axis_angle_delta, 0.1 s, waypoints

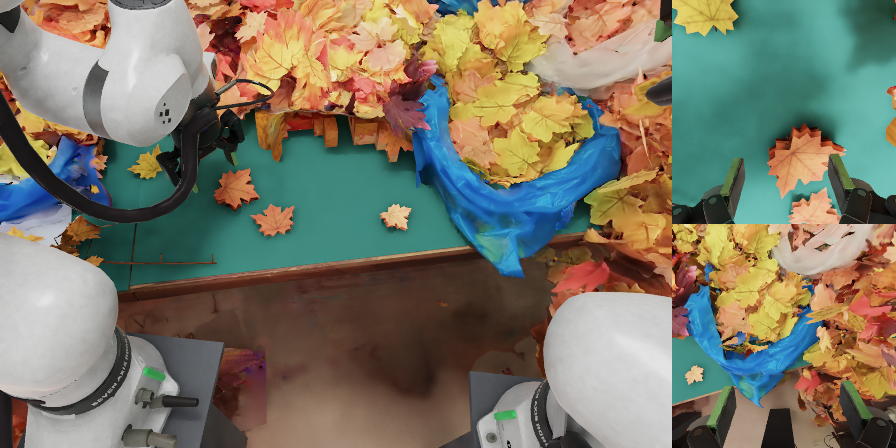R 347 -358 401, 49 -1 -87, 2 -100 2, 86. L 353 239 60, 6 -1 -100, 76 -65 5, 71. Camera -119 -9 703, 52 3 -85, 11 -99 3

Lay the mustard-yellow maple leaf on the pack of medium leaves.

left position: 0.9 8.8 0.0; rotation: 0.00 0.99 -0.12 1.8; gripper: 7.0
